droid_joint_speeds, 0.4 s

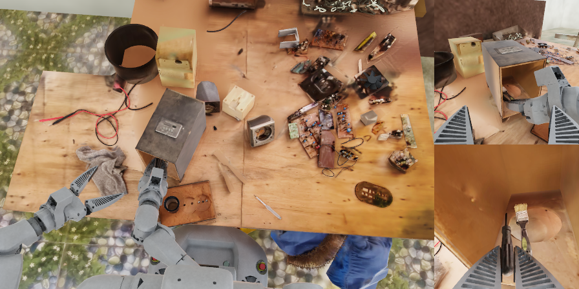R joints -60 24 -50 -76 14 -8 -54, 464 220 65, 83 6 -56, -9 -97 -24, 19. L joints 114 31 -53 -126 -38 11 -56, 328 344 233, 69 -58 -44, -64 -77 0, 119. Camera 31 -29 1407, 36 2 -93, 8 -100 1

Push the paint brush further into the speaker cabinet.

[0.00, 0.00, 0.00, -0.01, 0.00, 0.00, 0.00, 0.72, 0.00, 0.00, 0.00, 0.00, 0.00, 0.00, 0.00, 0.01]
